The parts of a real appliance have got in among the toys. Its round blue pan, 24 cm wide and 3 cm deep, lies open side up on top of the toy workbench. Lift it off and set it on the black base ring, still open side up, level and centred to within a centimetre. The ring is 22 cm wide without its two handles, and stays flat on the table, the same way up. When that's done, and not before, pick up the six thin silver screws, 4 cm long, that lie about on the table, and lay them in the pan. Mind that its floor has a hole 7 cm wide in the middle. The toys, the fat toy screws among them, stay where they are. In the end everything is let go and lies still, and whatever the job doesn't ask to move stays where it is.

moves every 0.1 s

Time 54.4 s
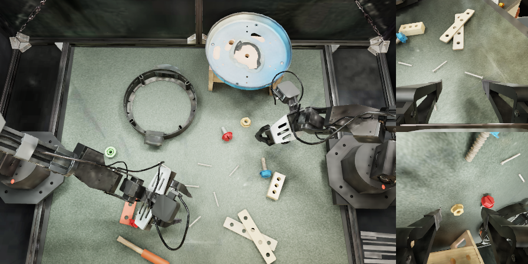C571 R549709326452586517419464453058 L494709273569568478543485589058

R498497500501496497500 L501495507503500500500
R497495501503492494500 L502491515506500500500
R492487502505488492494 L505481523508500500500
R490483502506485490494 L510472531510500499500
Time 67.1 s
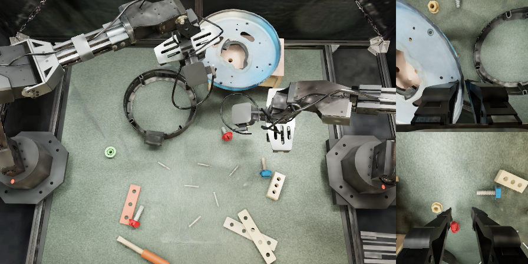C571 R550695321502600501498501400027 L498682364517598507594482528008

L459495488500505499493
L458496487500505499493
L458498487500505500493
L458498487499505500493
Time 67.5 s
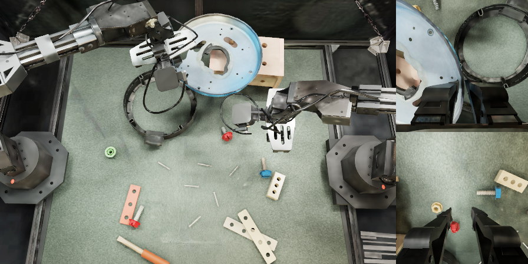C571 R550695321502600501498501400027 L485681361518598506596481521008

L458500487499505500493
L457501488499505500493
L457502487499505501493
L457502487499504501493
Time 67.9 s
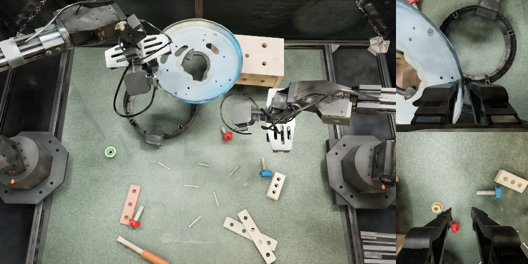C571 R550695321502600501498501400027 L471680358519598505597480515008

L458505486499504501493
L458506486499505501493
L459511486498505501493
L459515487498505501493
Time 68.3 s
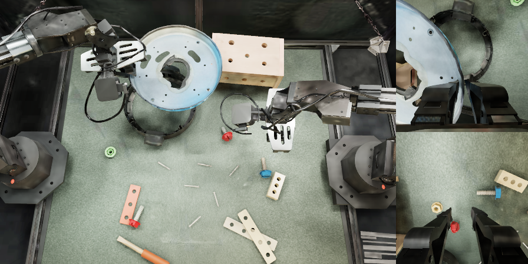C571 R550695321502600501498501400027 L458680354520598505598480508008

L463524488498504501493
L467530488498504501493
L474537489498504501493
L480541491497504502493
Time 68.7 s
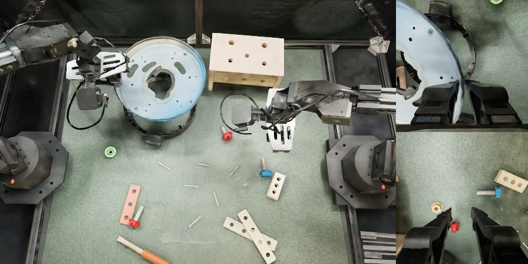C571 R550695321502600501498501400027 L449688352521598504598479502008

L487532493497503502493
L491530493497502502493
L494531493497501503493
L494531493497501503493
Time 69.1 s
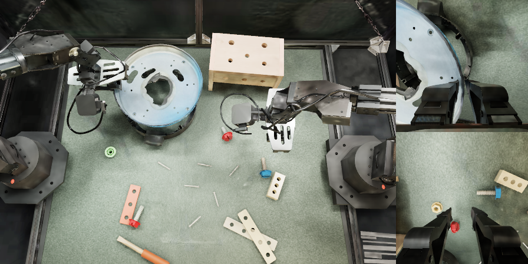C571 R550695321502600501498501400027 L447695352522598504598478499008

L494528493496501503493
L494522493496501503493
L493520494497500503493
L493520493497500503493
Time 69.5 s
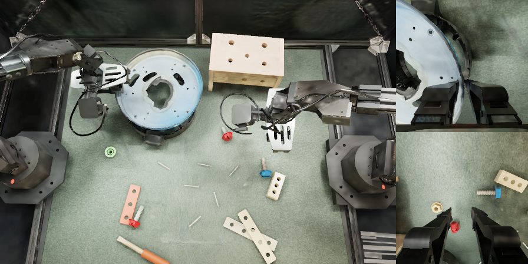C571 R550695321502600501498501400027 L447699352522598504598478498008

L493520493496500503493
L494521493496500503493
L493521493496499503493
L493519494497499503493
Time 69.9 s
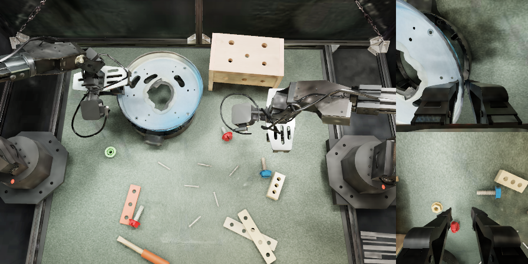C571 R550695321502600501498501400027 L448702352522597504598478498008

L493515493497499503493
L492513493496499503493
L492512492496500503493
L492512493496500504493
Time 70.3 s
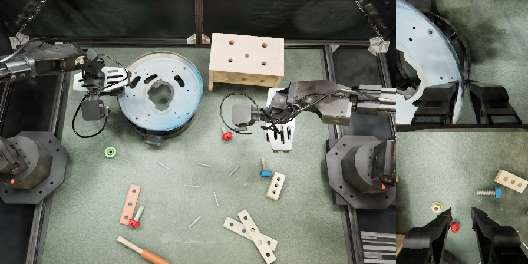C571 R550695321502600501498501400027 L447703352522598504598478498008

L493511493496500504493
L494508494497500503493
L496505496
L498503498
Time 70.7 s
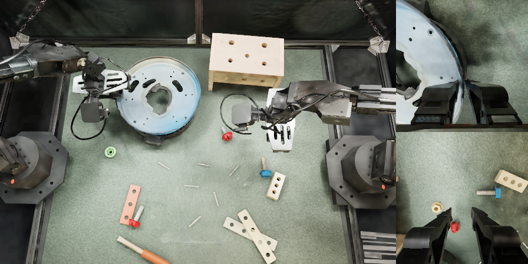C571 R550695321502600501498501400027 L446705351519598501598481498008

hold
hold
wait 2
R493504495 L499504500
R485507490500501499500 L498508500
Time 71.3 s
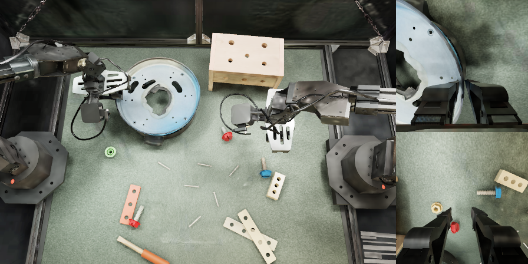C571 R550695320503600500497500400027 L445706350519598501598481499008

R475509484 L498509500
R470510481500500500500 L499509500
R468511480 L500507500
R468512480500501501500 L501506500
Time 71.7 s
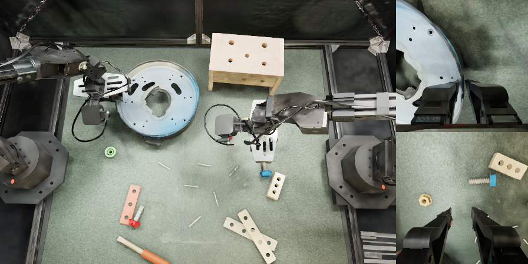C571 R540700315504600500495500400027 L445709350519598501598481499008

R467511479 L501505500
R467511479 L501504501
R467511478500501501500 L500502500
R467511479 L500502500
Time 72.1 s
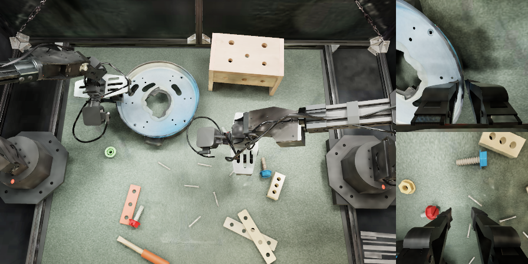C571 R530705308504600500493501400027 L445710350519598501598481499008

R467510478 L501500501501500499514
R467510478500500502500
R467510478 L501499501501500500513
R467510478500501502500 L499499500
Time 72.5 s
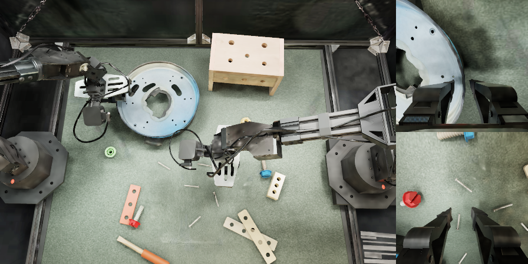C571 R519710302504600500492501400027 L445711350519598501598481499021

R467509478 L497489499
R467509478500501501500 L496480499
R467508478 L492470498
R468508477500501501500 L489465499
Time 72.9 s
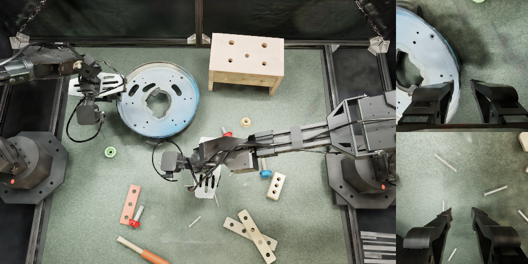C571 R509715296504600501490501400027 L442705349518598500598482498022

R472505479 L482469495
R476503482500501502500 L477475492
R485499488 L471487486
R491496493 L469495484
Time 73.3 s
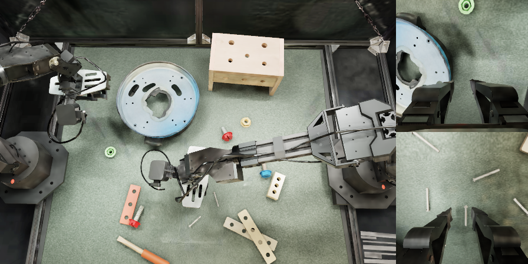C571 R502718292504600501489501401027 L434697345520598502598480499022

R495494496 L478499489
R496493497 L481501490
R497493497 L483501490
R496493497 L483501491
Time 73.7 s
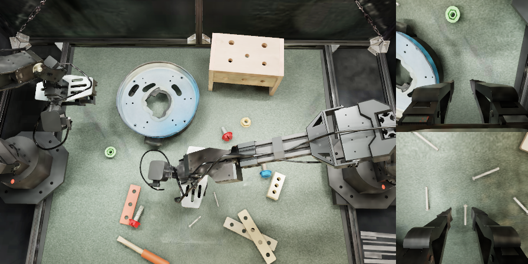C571 R502718292504600501489501401027 L427696342520598502598480499022

R498494497 L485501492
R498494497 L490502494
R498495498 L492502495
R499495500 L493502495
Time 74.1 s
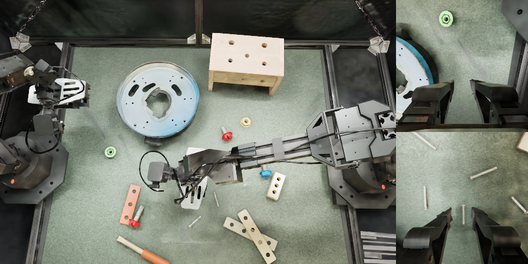C571 R502717291503600501489501401027 L424696340520598502598480499022

R499496500 L492502496
R500497500 L492502496
L492501495
L494502496
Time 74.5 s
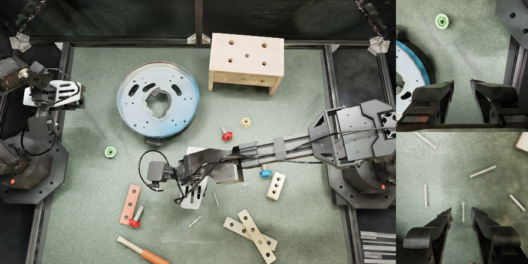C571 R501716291503600501489501401027 L421696338520598503598480499022

L496501498
L498501499
hold
hold
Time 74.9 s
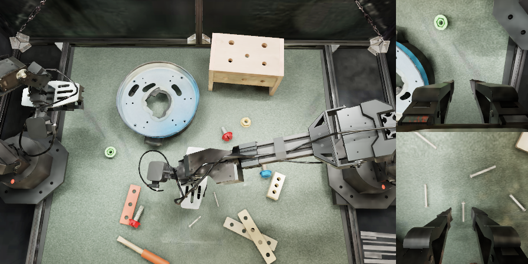C571 R501716291502600501489501401027 L420696338520598502598480499022

hold
hold
R502502499
R504504499
R507506499
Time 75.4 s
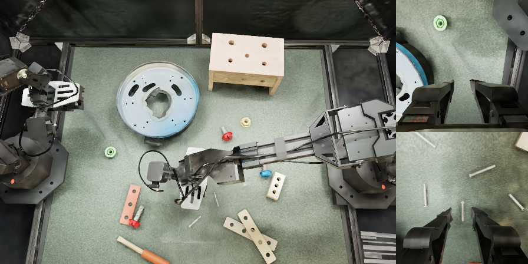C571 R501716290501600500489501401027 L420696338519598502598481499022

R507508500
R505510500
R504510500
R504512500
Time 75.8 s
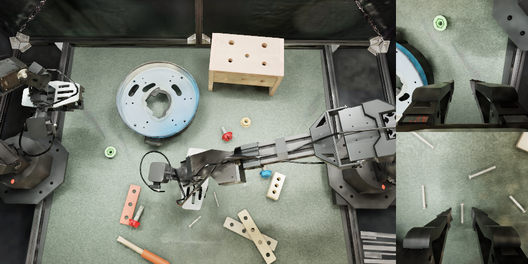C571 R501717290500600500489500401027 L420696338519598502598481499022

R505513500
R506515501
R507517501501500497500
R507518501501500497500
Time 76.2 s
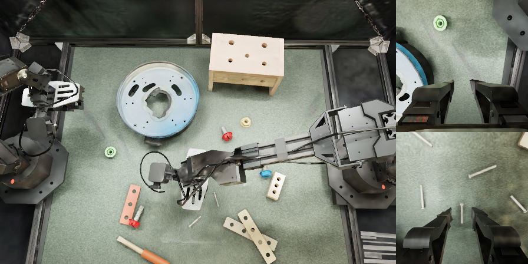C571 R501718290499600500489500401027 L420696338519598502598481499022

R506518501501500497500
R507519502501500497500
R507518501500500497500
R507518501500500497500
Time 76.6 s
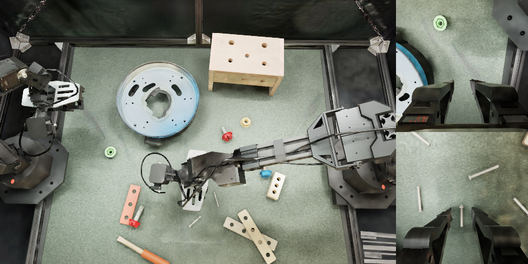C571 R501721290499600500489500401027 L420696338519598502598481499022

R507518501500500496500
R507518502501500496500
R506518502501500497500
R500500500500500500500
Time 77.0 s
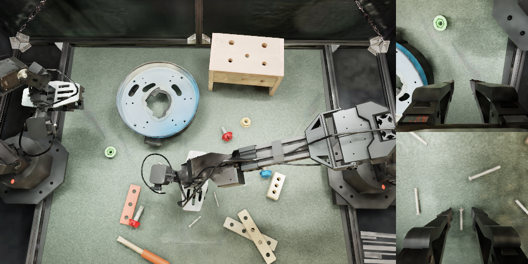C571 R501722290499600500489500401027 L420696338519598502598481499022

hold
hold
hold
R500502500
R501504500
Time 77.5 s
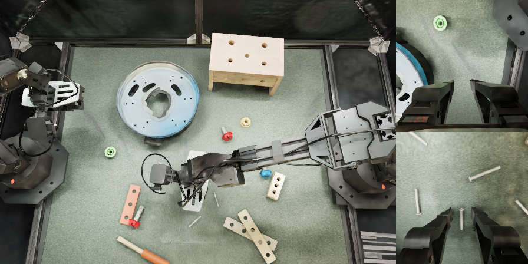C571 R501722290499600500489500401027 L420696338519598502598481499022

R500503500500500500483
R500503501500500500483
R500503500500500500489
R501503500
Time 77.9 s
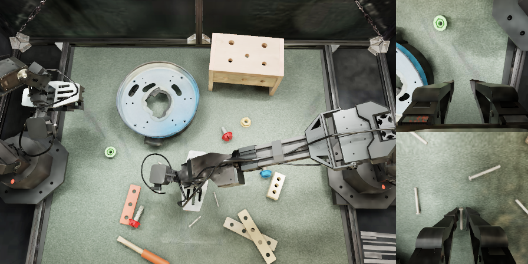C571 R501722290499600500489500401009 L420696338519598502598481499022

R501503500
R502503500
R502503501
R502503501
R502503501500500499492
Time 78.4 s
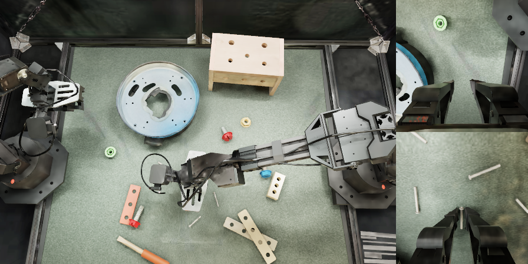C571 R501722290498600500489500401007 L420696338519598502598481499022

R502503501500500499492
R502503501500500499495
R502503502500500499495
R502502501500500499495
R502496501
R502489501
